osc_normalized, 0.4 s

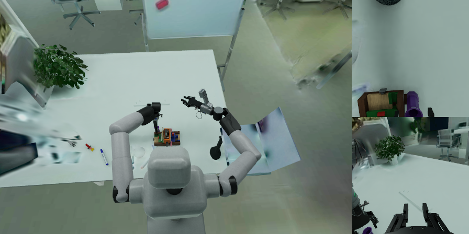R 623 -104 262, 60 79 -15, 77 -61 -16, 26. L 517 103 70, 0 0 -100, 100 -5 0, 57. Camera -170 4 1345, 51 -3 -86, -6 -100 0

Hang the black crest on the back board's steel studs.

[0.000, 0.000, 0.000, 0.000, 0.000, 0.000, 0.23, -0.015, 0.016, 0.166, 0.002, 0.002, 0.022, -0.63]
